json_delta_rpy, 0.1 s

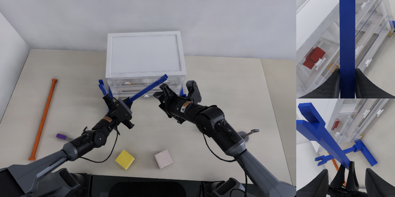R 291 -35 310, 51 58 -64, -45 -45 -77, 44. L 317 92 215, 81 -39 -43, -58 -64 -51, 16. Camera 10 -6 937, 41 2 -91, 5 -100 0

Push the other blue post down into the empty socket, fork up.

{"right": {"position": {"x": -0.4, "y": -0.3, "z": -0.1}, "rotation": {"roll": -0.1, "pitch": 0.1, "yaw": -0.3}}, "left": {"position": {"x": 0.1, "y": 2.2, "z": -0.4}, "rotation": {"roll": 2.2, "pitch": -1.9, "yaw": -0.5}, "grip": 0.00}}
